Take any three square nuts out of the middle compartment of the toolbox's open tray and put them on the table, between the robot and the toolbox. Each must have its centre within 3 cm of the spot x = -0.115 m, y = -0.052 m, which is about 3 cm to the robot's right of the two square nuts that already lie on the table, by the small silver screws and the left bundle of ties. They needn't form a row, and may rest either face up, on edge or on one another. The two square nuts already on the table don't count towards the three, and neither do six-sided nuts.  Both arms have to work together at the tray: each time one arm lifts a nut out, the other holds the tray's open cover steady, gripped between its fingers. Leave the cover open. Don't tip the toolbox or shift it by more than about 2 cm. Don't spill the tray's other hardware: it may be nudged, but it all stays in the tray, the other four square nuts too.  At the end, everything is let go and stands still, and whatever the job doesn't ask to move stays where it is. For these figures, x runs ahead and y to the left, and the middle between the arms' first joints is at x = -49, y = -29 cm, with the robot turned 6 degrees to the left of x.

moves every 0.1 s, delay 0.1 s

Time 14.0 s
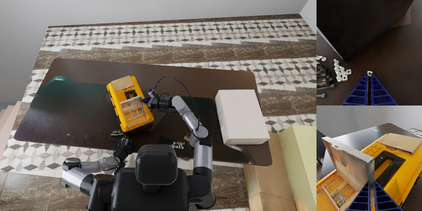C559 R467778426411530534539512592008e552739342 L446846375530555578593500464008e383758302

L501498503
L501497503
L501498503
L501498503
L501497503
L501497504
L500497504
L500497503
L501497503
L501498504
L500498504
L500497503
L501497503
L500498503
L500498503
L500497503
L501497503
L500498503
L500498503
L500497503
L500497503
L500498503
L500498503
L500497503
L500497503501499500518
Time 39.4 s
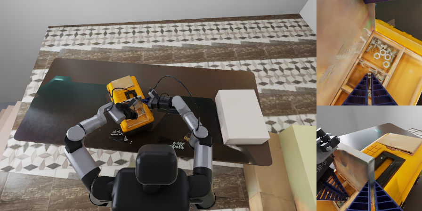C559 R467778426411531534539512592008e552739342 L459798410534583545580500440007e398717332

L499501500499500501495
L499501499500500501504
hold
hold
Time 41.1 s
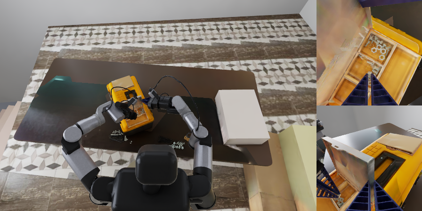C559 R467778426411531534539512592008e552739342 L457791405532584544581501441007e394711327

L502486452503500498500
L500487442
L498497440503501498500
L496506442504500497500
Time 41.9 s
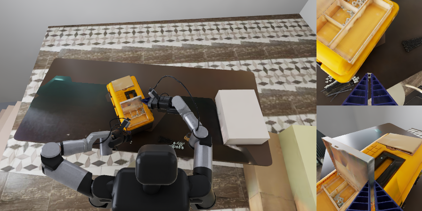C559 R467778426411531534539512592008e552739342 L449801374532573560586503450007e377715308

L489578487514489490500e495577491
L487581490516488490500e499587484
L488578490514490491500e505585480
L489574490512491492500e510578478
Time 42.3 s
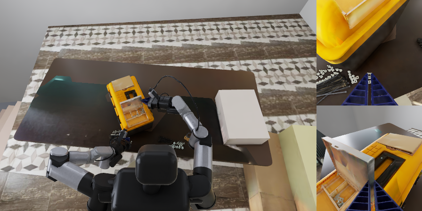C559 R467778426411531534539512592008e552739342 L446824372531560574591502459007e376735306

L492560492506494495500e512557484
L494542497
L497519507
L499512507
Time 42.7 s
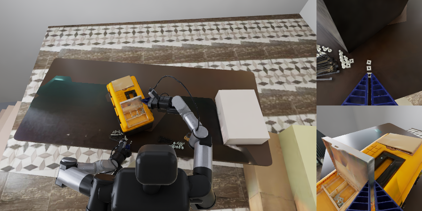C559 R467778426411531534539512592008e552739342 L443844368530556577593499464007e379753301

L500506507
L500501507
L500499506
L500499505
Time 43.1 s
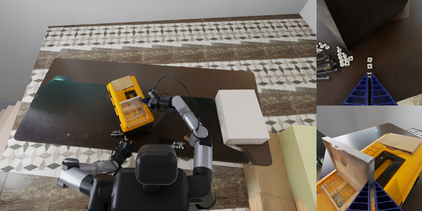C559 R467778426411531534539512592008e552739342 L443846369530555578593500464007e381756301

L500498505
L500498504
L500499504
L500499504
L500498504
L500498504
L501498506
L501498507
L501498507
L501498506
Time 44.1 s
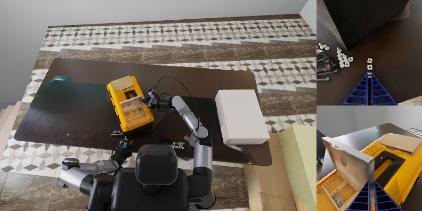C559 R467778426411531534539512592008e552739342 L444846369530555578593500464007e381756301

L500498505
L500498505
L500498505
L500498505
L500498505
L500498505
R500501500500500500533 L500498505501500500519
R500501500500500500533 L500498505501500500519
R500501500500500500521 L501497505501500500512
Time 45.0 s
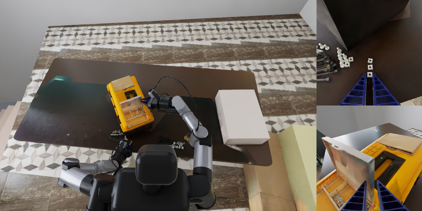C559 R467778426411531534538511592037e552739342 L443846369530555578593500464023e381756301

L502497505
L501497505
L501497506
L501496506
L501496505
L501497505
R506499498 L499490501
R512497496 L498482497
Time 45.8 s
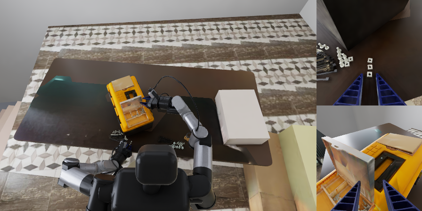C559 R467777426411530533538512592040e554739341 L443845369530555578593500464025e380754301

R522494494 L495472491
R526493490 L495466485
R523495491 L496470485
R517497492 L498476488
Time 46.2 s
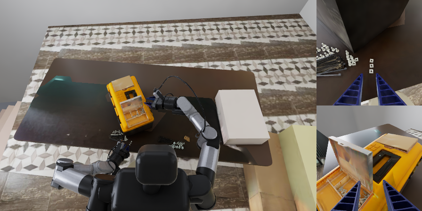C559 R476774423411530534539511592040e565738340 L441834363530555578593500464025e375747298

R512497494 L498484493
R510498497 L499489496
R504499498 L500493499
R502500500 L500497502
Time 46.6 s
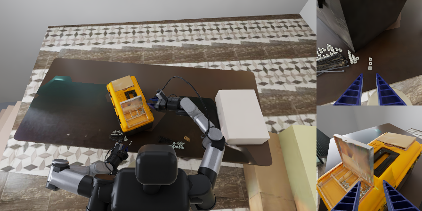C559 R480773421411530533538511592040e570737338 L440829360530555578593500464025e373742296

L500499503
L500499503
L500498502
L500498502
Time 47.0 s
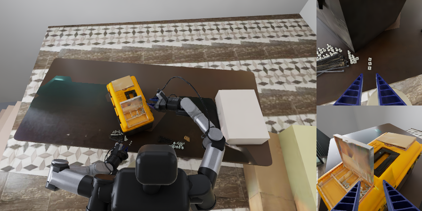C559 R480773421411530533538511592040e570737338 L440829360530555578593500464025e373742296

L500499503
L500499503
L500498502
L500498502
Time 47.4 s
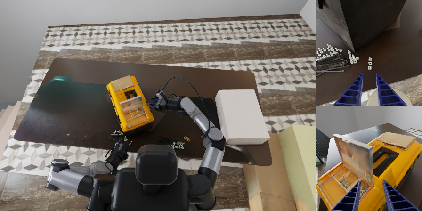C559 R480773421411530534538511592040e570737338 L440829360530555578593500464025e373742296

L500499503
L500498503
L500498502
L500498502
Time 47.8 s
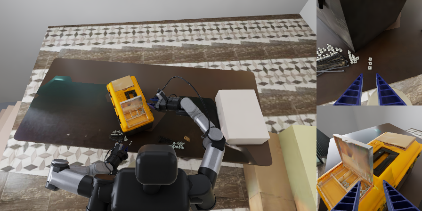C559 R480773421411530534538511592040e570737338 L440829360530555578593500464025e373742296

L500498503
L501498503
L501498502
L500498502
L501498503
L501498503
L500498502
L500498502
L501498503
L501498503
L501498502
L500499502
L500498503
L501498502
L501498502
L501498503
L501498503
L500499502
L500498502
L501498503
L501498503
done
